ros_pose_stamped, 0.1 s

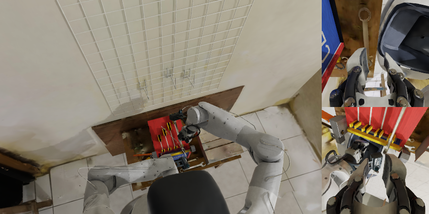R 406 -60 264, -22 28 -93, 42 -84 -35, 25. L 249 8 86, -4 -5 -100, -92 -40 6, 28. Camera 54 43 1481, 41 1 -91, 0 -100 -1
right_pose: {position: {x: 0.4061, y: -0.0596, z: 0.2640}, orientation: {x: -0.956, y: -0.231, z: 0.075, w: 0.167}}
right_gripper: {position: 0.0246}
left_pose: {position: {x: 0.2492, y: 0.0075, z: 0.0857}, orientation: {x: 0.836, y: -0.548, z: -0.003, w: 0.033}}
left_gripper: {position: 0.0285}

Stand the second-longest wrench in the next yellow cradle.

right_pose: {position: {x: 0.4063, y: -0.0596, z: 0.2641}, orientation: {x: -0.956, y: -0.231, z: 0.075, w: 0.167}}
right_gripper: {position: 0.0251}
left_pose: {position: {x: 0.2607, y: 0.0086, z: 0.0748}, orientation: {x: 0.829, y: -0.559, z: -0.002, w: 0.017}}
left_gripper: {position: 0.0289}
